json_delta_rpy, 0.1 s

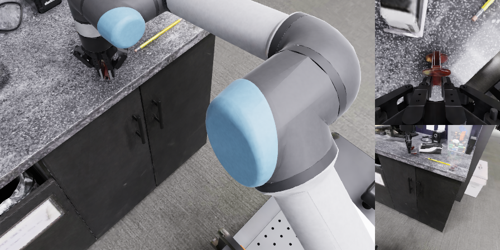R 816 94 31, -1 0 -100, -72 -69 0, 14. Camera 213 376 798, 39 -36 -85, -68 -73 0

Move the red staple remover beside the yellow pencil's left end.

{"arm": {"position": {"x": -0.4, "y": 0.3, "z": -0.8}, "grip": 0.00}}
